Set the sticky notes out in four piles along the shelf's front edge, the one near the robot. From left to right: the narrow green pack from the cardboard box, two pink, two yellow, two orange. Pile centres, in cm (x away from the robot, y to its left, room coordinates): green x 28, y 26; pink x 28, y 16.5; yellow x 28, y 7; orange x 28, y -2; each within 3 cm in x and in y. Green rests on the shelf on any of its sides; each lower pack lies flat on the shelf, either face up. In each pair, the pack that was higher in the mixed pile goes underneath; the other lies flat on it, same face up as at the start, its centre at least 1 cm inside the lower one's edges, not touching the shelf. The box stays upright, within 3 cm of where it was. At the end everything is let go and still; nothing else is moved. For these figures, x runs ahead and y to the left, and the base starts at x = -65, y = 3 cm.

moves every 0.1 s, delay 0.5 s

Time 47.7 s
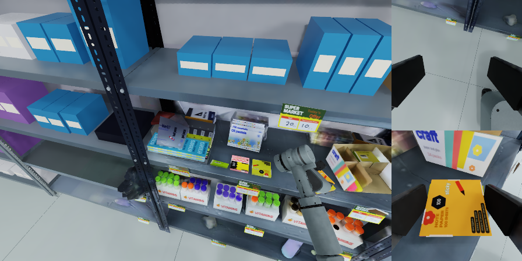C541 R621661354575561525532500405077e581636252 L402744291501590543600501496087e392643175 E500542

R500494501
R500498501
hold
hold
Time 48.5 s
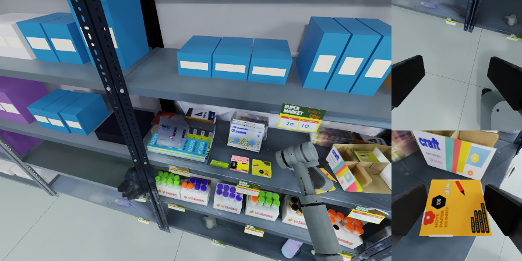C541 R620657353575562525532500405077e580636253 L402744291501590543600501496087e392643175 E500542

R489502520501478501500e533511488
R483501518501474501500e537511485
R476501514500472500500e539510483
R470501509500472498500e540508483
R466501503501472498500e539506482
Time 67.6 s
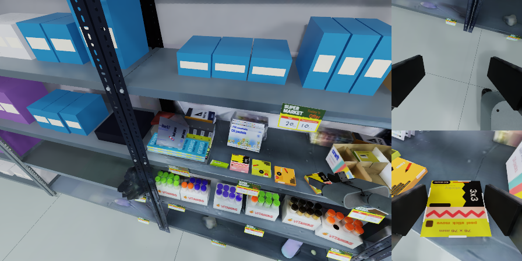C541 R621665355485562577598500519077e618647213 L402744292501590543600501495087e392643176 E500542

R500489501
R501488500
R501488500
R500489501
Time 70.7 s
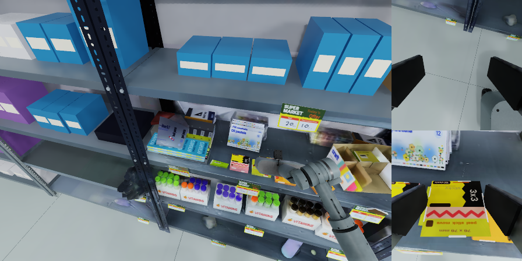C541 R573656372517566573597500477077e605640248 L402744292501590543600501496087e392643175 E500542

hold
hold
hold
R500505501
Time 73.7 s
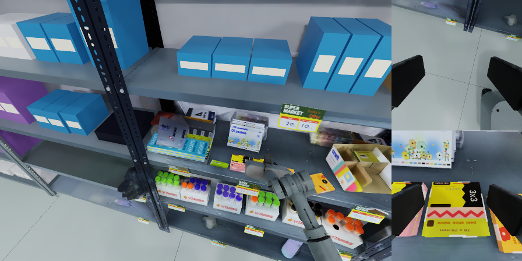C541 R570665375521562576597500474088e588644239 L402744292501590543600501496087e392643175 E500542

R500491500
R500491500e489499499
R500495501e489499498
hold
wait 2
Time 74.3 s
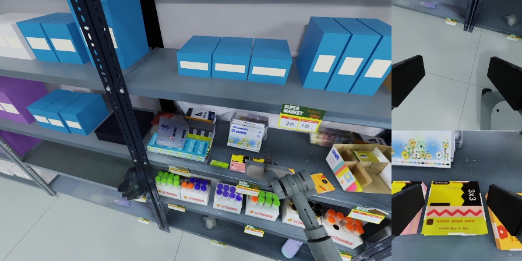C541 R570663374521562576596500474088e587644239 L402744292501590543600501496087e392643175 E500542

R505500498499500500500e502500499
R520500493497499502500e508503495
R537497487496497504500e517505488
R553492481496496504500e525507484
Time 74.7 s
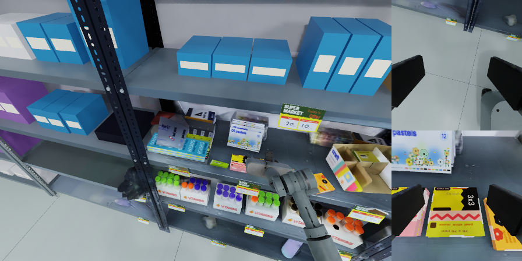C541 R570661375521561576596500474088e586644239 L402744292501590543600501496087e392643175 E500542

R562483476498494503500e530507480
R565474473500492501500e532506478
R562468472503492499500e532504478
R552466473505492497500e529503479
R540471477504493496500e523501484
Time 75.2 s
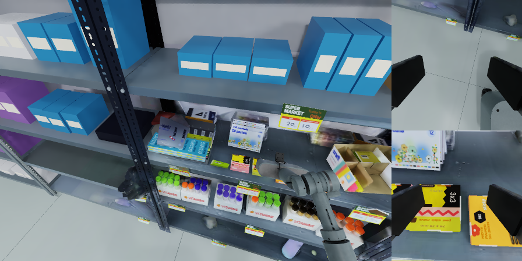C541 R584659369514567573598503478088e592645235 L402744292501590543600501496087e392643176 E500542

R524480486503496497500e514500491
R510492495e505500496
R502499499
hold
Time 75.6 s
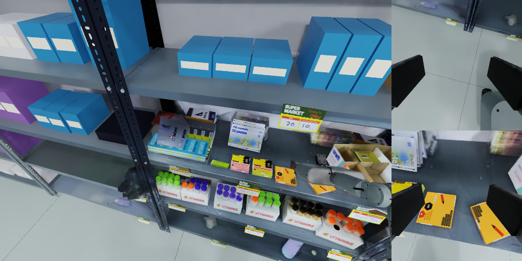C541 R608646357505564577600502492088e603647226 L402744292501590543600501495087e392643176 E500542

hold
hold
R501507502499497500500e504500498
R503524506499491499500e515499492
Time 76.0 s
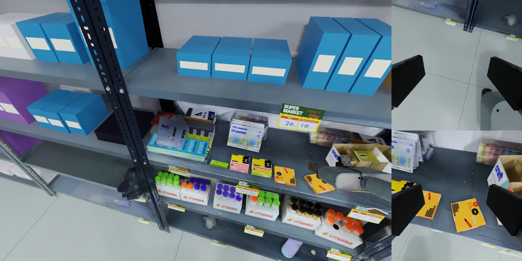C541 R614642353504562578600500495088e608647223 L402744292501590543600501495087e392643176 E500542

R509539507499487499500e525499485
R517546504499486501500e530497483
R524540503500490501500e528496484
R520526500500495500500e518497490
R508510499e507499496
R502503500
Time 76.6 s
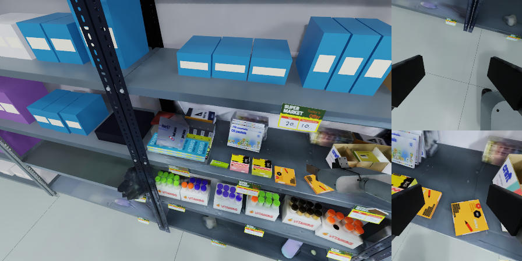C541 R614650355494563578600498509088e613647220 L402744292501590543600501496087e392643176 E500542

hold
hold
hold
R501503499
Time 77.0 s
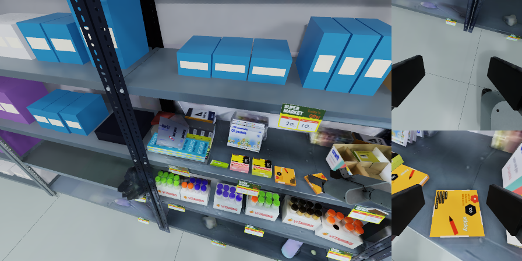C541 R621662355486562577598499519088e621646215 L402744292501590543600501495087e392643176 E500542

R501506499
R500508500
R500508500
R500508500
R500508500
R500508499
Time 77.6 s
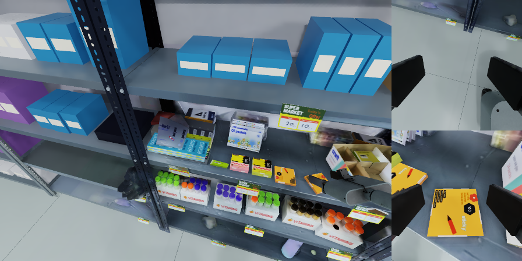C541 R622663355486562577598499519088e621646214 L402744292501590543600501495087e392643176 E500542

R500507500
R500505500
R499503499
R499502499500499500495
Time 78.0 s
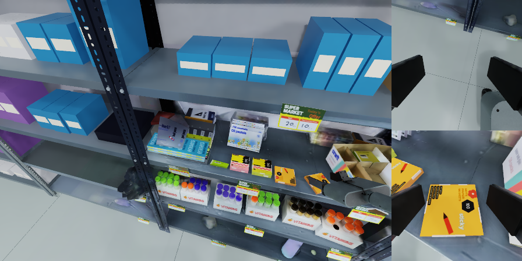C541 R623666356486562577598499518088e621646213 L402744292501590543600501495087e392643176 E500542

R500502499499499500495
R501503499499499499491
R500502500500500499491
R500502499500500499491
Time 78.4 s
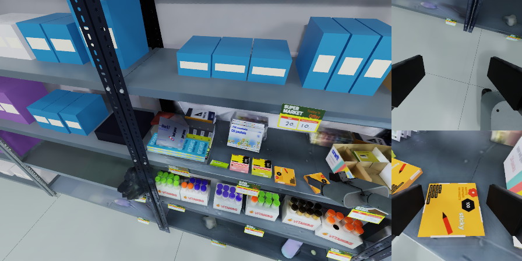C541 R622666356486561578598500518088e620646213 L402744292501590543600501495087e392643176 E500542

R500502499500499500491
R500502499499499500491
R500502499499500499491
R500502500500500499491
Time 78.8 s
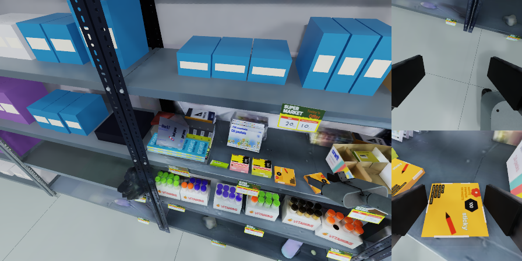C541 R622666356485561578598501518077e620646213 L402744292501590543600501496087e392643176 E500542

R499502500500499500491
R499502499500499500491
R499502499500500499491
R499502499500500499491
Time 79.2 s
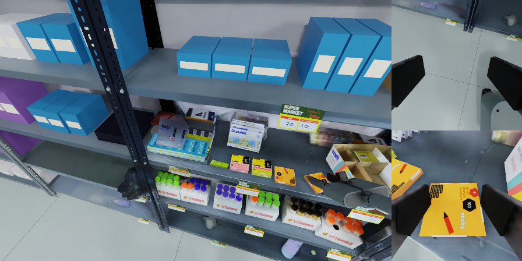C541 R623666356485561578598501518068e621646213 L402744292501590543600501495087e392643176 E500542

R499502499500500500491
R499502499499500500491
R499502499499499500491
R498503499500499499491
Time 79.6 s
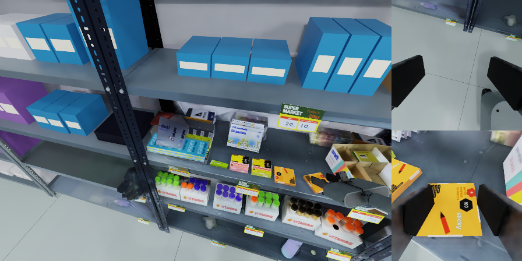C541 R623666356485561578598500518059e621646213 L402744292501590543600501495087e392643176 E500542

R499502500500500499491
R499502500499499500491
R498502499500499500491
R499502499500500500491
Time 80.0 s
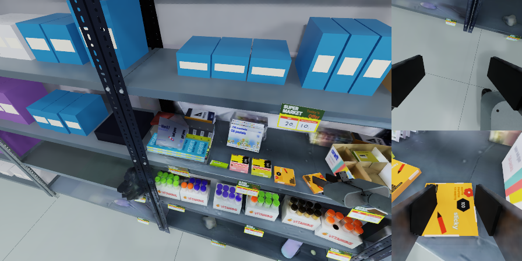C541 R623666356485561578598501518050e621646213 L402744292501590543600501495087e392643176 E500542

R499502499499500500491
R499502500499500500491
R500502500500501500491
R500502499500500500491
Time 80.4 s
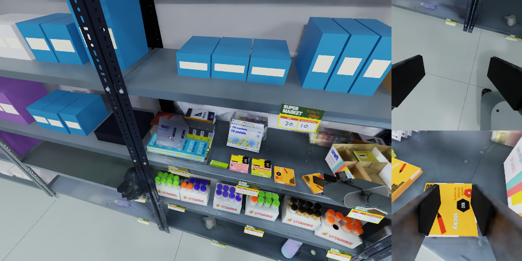C541 R622666356485561578598500519038e621646213 L402744292501590543600501496087e392643176 E500542

R499502499500500500491
R500502500500501500491
R499503499499500500491
R500502499499500500492
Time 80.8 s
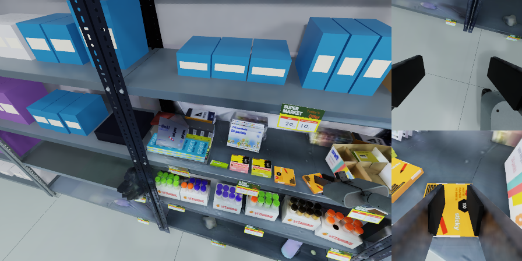C541 R622666356485561578598500519026e621646213 L402744292501590543600501495087e392643176 E500542

R500502500500500500493
R500502499500500500495
R500502499499500501495
R500503499499500501495
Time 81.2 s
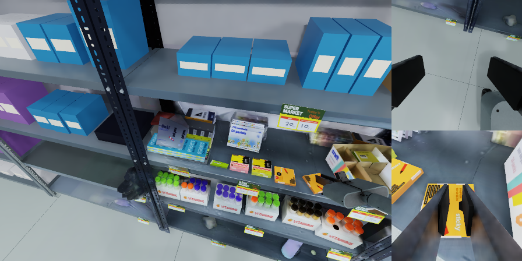C541 R622666356485561578598500519014e620646213 L402744292501590543600501495087e392643176 E500542

R500502499
R500502499
R499502500
R499500499500501500505
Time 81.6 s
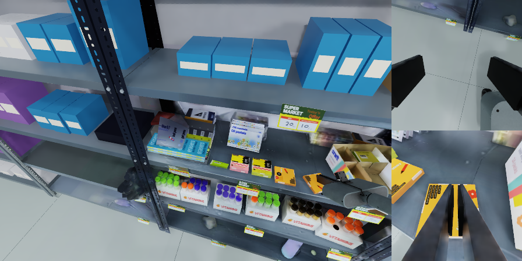C541 R622666356485561578598500519000e620646213 L402744292501590543600501496087e392643176 E500542

R500499499
R500494499
R500490500
R500488501
R500488500
